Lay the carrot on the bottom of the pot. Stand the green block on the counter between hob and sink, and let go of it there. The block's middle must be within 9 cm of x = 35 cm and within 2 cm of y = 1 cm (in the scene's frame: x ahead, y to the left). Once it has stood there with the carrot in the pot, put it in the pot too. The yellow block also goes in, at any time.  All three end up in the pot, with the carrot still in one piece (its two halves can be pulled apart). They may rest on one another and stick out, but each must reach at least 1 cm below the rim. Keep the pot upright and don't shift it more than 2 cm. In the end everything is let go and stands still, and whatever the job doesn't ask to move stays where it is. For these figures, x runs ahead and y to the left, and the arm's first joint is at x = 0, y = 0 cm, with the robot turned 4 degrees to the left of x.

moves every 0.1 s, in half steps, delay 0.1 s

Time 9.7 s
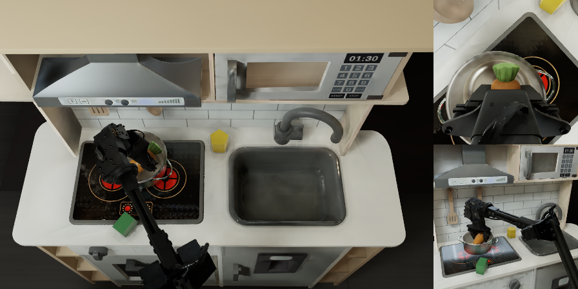C562 R456709346523595522426502568037

R498514499
R498516499
R499514497496500500490
R499510497497500501514
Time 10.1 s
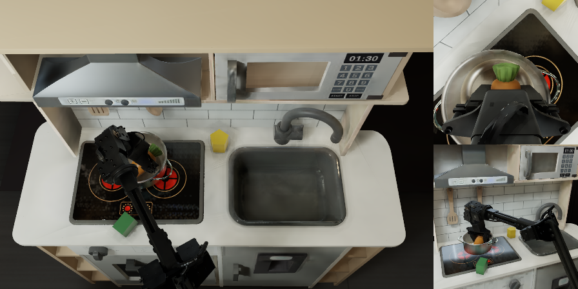C562 R456711346524595521426504567037

R499504497497500501508
R496502498499500502506
hold
hold
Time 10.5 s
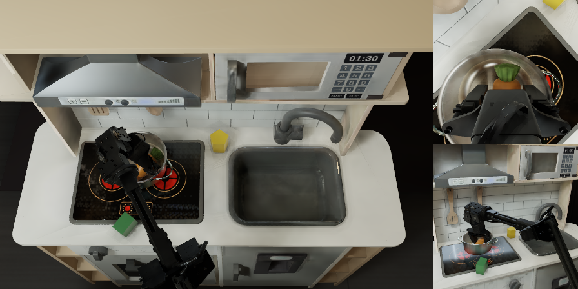C562 R456712346524595520426505567044

hold
hold
hold
hold
hold
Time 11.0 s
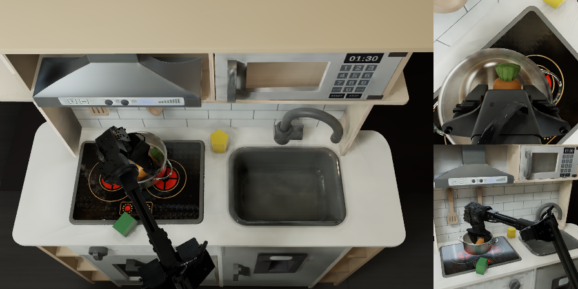C562 R456712346524595520426505567044

hold
R492468494502500501500
R486436492506500502500
R485426485507498503500
R486434481508496501500
R488448462504494500506
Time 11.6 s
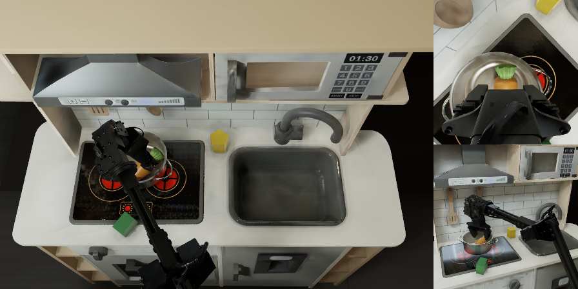C562 R456704346523595521428502570044

R483460445501490498506
R476472429499484497500
R476484424500484496500
R480486441501488498500
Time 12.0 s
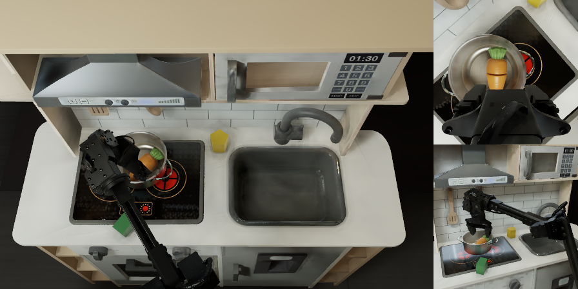C562 R453698336522595522424502565049

R480492441504486500500
R483502434504486500500
R487500451503488499500
R488500458504490500500
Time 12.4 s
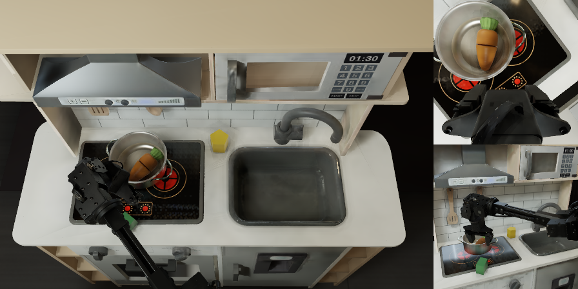C562 R449698323519595524419502558049

R489508456504492500500
R491506461503492499500
R491502470505492498500
R497506472505494498500
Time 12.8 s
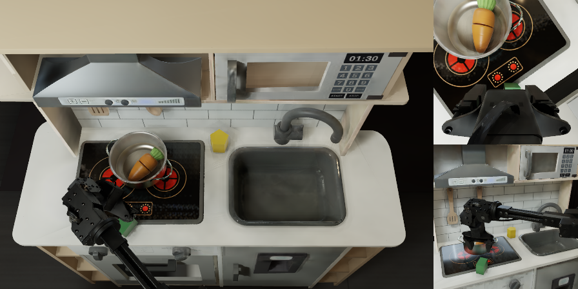C562 R448700317518595525418501557049

R494506473503492499500
R495502481503494499500
R496502485
R496506485
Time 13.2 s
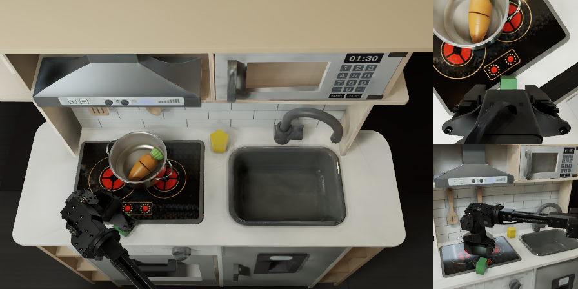C562 R447702313517595527416500555049

R497508486503494497500
R498504488503494497500
R500504491
R499506493
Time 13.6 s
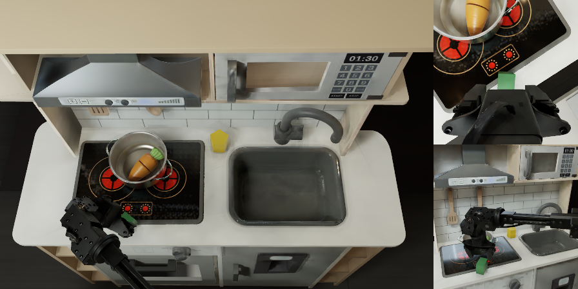C562 R447704311517595527416500554049

R500504496
hold
hold
hold
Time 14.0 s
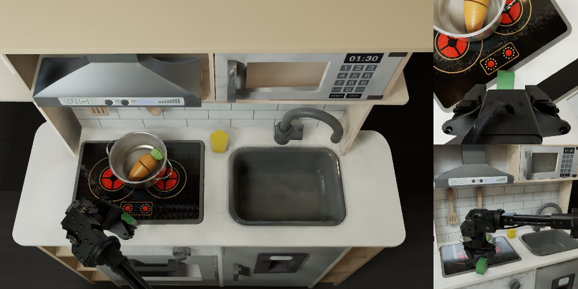C562 R447705311517595527416500554049

hold
hold
hold
hold
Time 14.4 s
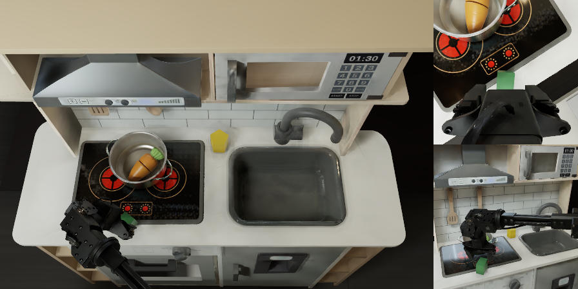C562 R447705311518594528415500553049

hold
R504516506
R509528510
R512530512
R510526511
